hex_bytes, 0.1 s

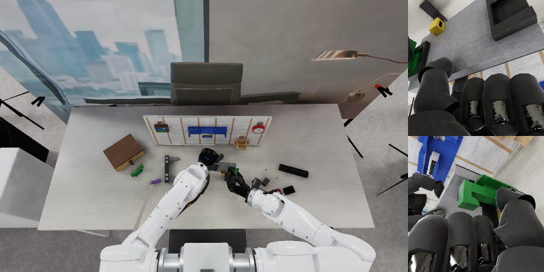R 129 1135 368, 8 49 87, 99 4 -11, 8, tips -10 -139 188, -4 -151 185, -19 -118 105, -9 -115 98, 5 -116 88. L 50 1085 404, 50 87 -4, 9 -1 100, 12, tips -12 145 196, -9 160 188, -13 122 113, 1 121 103, 13 122 90. Camera 1233, -1 89 45, 100 2 0

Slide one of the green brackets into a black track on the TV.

7FF7E77FF800800800FFF800800800800800800800800800800800800800800800800800800800800800FFF800800800800800800800800800800800800800800800
